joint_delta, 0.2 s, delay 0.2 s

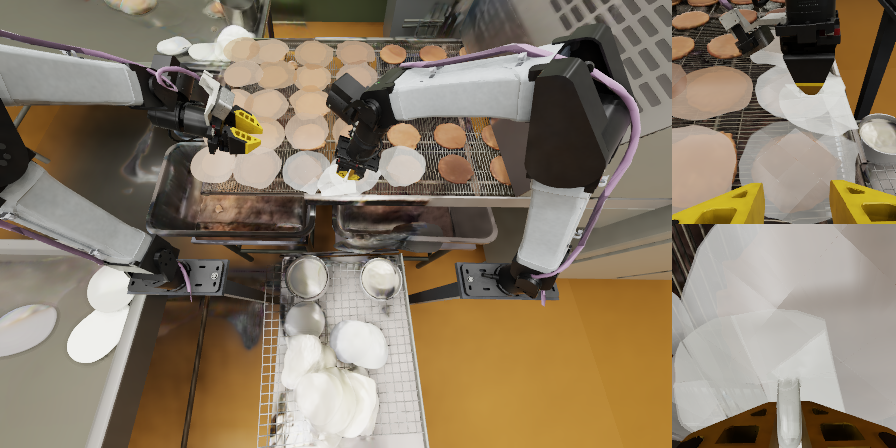R joints 50 122 89 -47 -12 61, 259 -12 404, -4 27 -96, -18 -95 -25, 8. L joints -4 97 55 -37 70 77, 290 193 508, 0 -94 -34, -100 0 1, 28. Camera -78 11 926, 36 1 -93, 1 -100 0

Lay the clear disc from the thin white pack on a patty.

R496467489505480491496 L500500500500500500501
